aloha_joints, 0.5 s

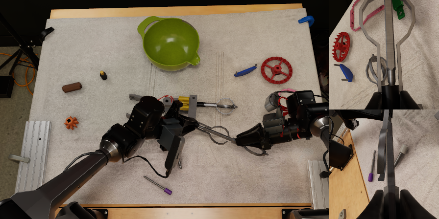R joints 4 79 -40 57 -64 -37, 209 -131 132, -6 90 -42, 62 -30 -72, 14. L joints -36 77 -38 8 26 79, 254 1 132, 27 -77 -58, -66 30 -69, 15. Camera -33 17 968, 37 6 -93, 0 -100 -7
[-0.632, 1.347, -0.667, 0.133, 0.456, 1.381, 0.15, 0.071, 1.387, -0.698, 0.986, -1.124, -0.653, 0.14]

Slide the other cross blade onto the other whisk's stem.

[-0.709, 1.348, -0.678, 0.137, 0.363, 1.333, 0.00, 0.074, 1.386, -0.697, 0.986, -1.125, -0.654, 0.00]
